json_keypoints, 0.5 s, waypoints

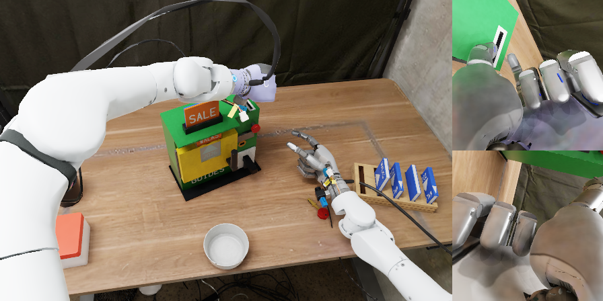R 641 -208 116, 53 85 7, -75 42 52, 95, tips -76 -106 229, -77 -221 229, -30 -142 132, -9 -145 129, 10 -152 121. L 694 -91 260, 70 12 -71, 26 -96 10, 21, tips -54 157 214, -52 186 215, -24 157 120, -4 160 116, 15 165 107. Camera 35 94 876, 62 -11 -77, -18 -98 0
{"right": {"points": [578.3, -309.9, 107.4, 684.4, -232.3, 86.6, 598.5, -184.2, 146.0], "thumb": [-76.0, -106.4, 229.3], "index": [-77.1, -220.7, 228.9], "middle": [-30.1, -142.0, 132.1], "ring": [-9.4, -144.7, 128.6], "little": [9.5, -152.0, 120.9]}, "left": {"points": [610.9, -105.0, 344.7, 699.8, -110.4, 261.7, 689.0, -71.1, 257.7], "thumb": [-54.0, 157.1, 214.2], "index": [-52.5, 186.4, 215.1], "middle": [-24.5, 157.5, 119.7], "ring": [-3.6, 159.5, 115.9], "little": [15.3, 165.5, 107.4]}}

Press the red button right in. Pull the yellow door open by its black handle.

{"right": {"points": [580.2, -300.2, 127.1, 671.9, -214.9, 104.9, 613.3, -180.6, 155.1], "thumb": [-71.5, -119.8, 232.0], "index": [-71.1, -207.1, 232.3]}, "left": {"points": [588.4, -107.0, 367.3, 680.2, -116.5, 286.7, 667.5, -68.4, 282.0], "thumb": [-54.8, 155.4, 214.7], "index": [-53.2, 188.4, 215.7]}}
